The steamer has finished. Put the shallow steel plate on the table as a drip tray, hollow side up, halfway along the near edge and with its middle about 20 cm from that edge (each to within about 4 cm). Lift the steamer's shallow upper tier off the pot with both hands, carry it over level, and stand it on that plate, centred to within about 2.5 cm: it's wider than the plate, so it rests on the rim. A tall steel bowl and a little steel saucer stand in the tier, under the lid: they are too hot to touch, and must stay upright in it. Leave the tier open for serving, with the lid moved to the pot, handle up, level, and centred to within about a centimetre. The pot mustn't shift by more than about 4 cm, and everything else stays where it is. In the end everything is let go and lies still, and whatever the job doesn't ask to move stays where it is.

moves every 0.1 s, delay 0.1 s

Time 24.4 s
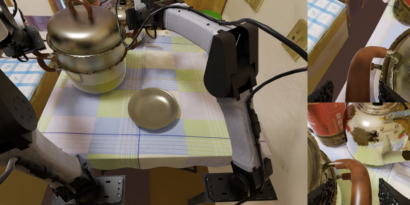C554 R476580412453548574587512547049 L394581368467569564588498547051

R502504503 L498497501
R501504503 L498497501
R501504503 L498497501
R501504502 L498497501
R501504503 L498497501
R500504502 L499498501
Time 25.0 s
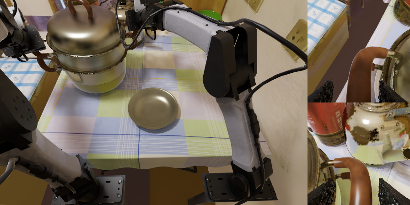C554 R476581412454548574587512547049 L393581368466569564588499548051

R500504502 L500498501
R501504502
R501504503
R501504503
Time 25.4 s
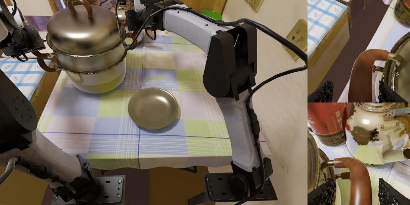C554 R476581412454548574587512547049 L393581369466568564588499548051

R501504502
R501504502
R501504502
R501504502
R501504502
R501504502
R501511504499501498500
R501517505498501497500
R501516504498501498500
R501513503
R501507502
R501505501
